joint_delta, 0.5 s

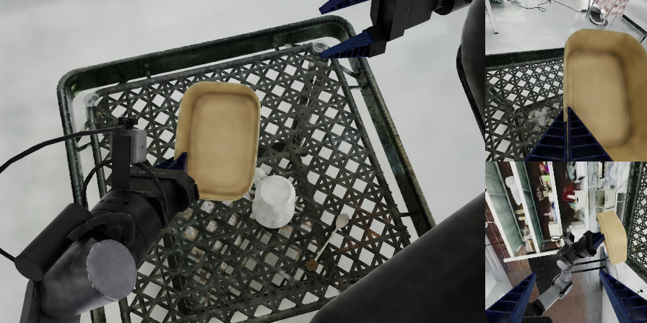R joints -20 -39 -4 -75 -123 84 -85, 383 -161 364, 26 96 -9, -12 -6 -99, 88. L joints -16 42 -30 -97 79 31 119, 410 66 199, 48 -73 -49, -70 -66 29, 4. Camera 80 183 958, 33 -23 -92, -57 -82 0

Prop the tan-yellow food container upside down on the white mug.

R416409545386598527515492 L568470551398629467627496
